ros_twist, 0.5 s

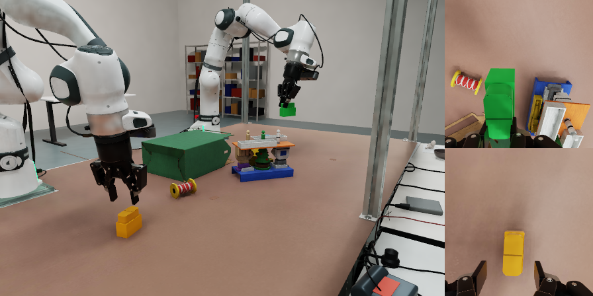R 508 -467 93, -5 15 -99, 96 29 0, 59. L 546 344 257, -14 -27 -95, 86 -52 2, 26. Camera 1120 -907 397, -57 79 -24, 81 58 0

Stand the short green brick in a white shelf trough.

right_twist: {linear: {x: 0.000, y: 0.000, z: 0.000}, angular: {x: 0.00, y: 0.00, z: 0.00}}
right_gripper: {position: 0.060}
left_twist: {linear: {x: 0.017, y: -0.108, z: 0.006}, angular: {x: 0.00, y: 0.00, z: -0.05}}
left_gripper: {position: 0.000}
